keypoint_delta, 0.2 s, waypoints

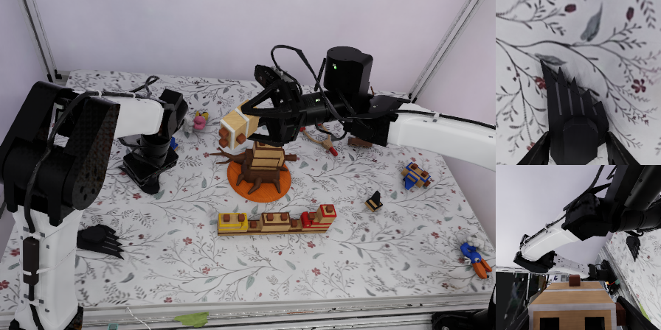R 62 413 436, -95 14 -27, 8 97 23, 74. L -135 678 497, -19 97 18, 70 0 72, 53. Camera 699, 12 77 63, 99 -15 0

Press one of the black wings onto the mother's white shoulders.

R500500500501513503499487497 L500500500475500475525500525
